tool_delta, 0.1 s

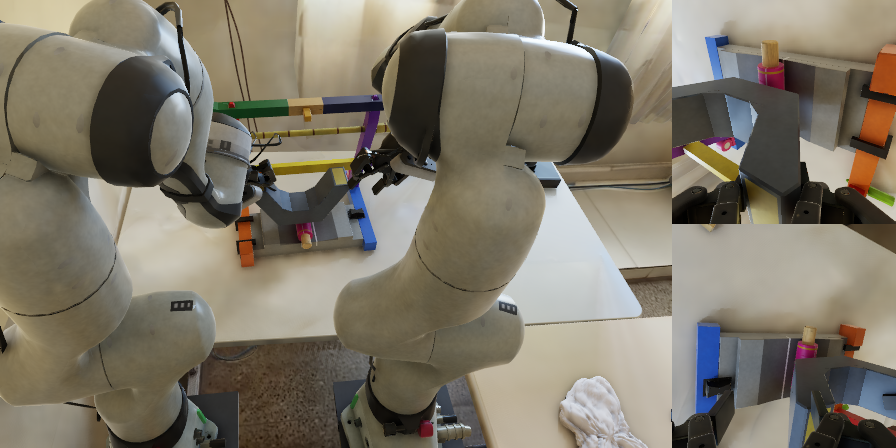R 111 729 775, -49 87 -3, -83 -47 -30, 67. L -111 754 775, 43 78 46, -82 55 -16, 40. Camera 922, 5 74 67, 100 -7 0

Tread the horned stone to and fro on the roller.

R484520489498495509499 L501499499500500500460
